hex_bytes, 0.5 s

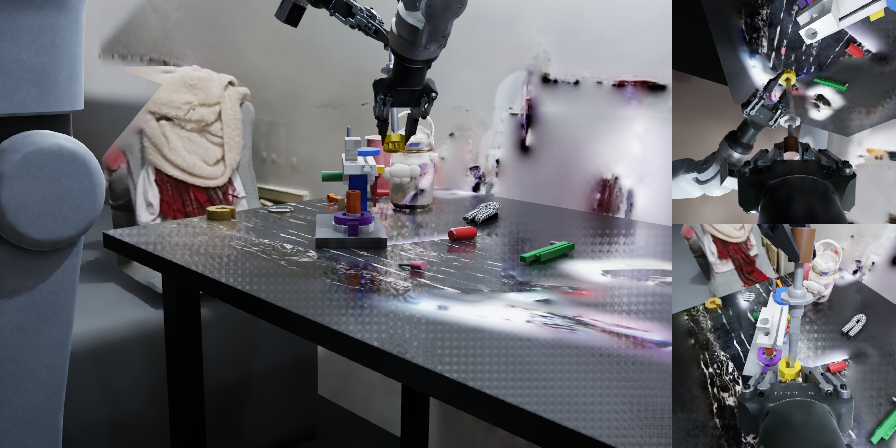R 89 120 1152, -10 76 65, 99 0 15, 33. L 86 -25 1205, 58 50 -64, 61 24 75, 22. Camera 304, 0 22 98, 100 0 0

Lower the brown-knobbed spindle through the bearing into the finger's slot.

7BB80D829800800800FFF7C07FB7C5800800800FFF
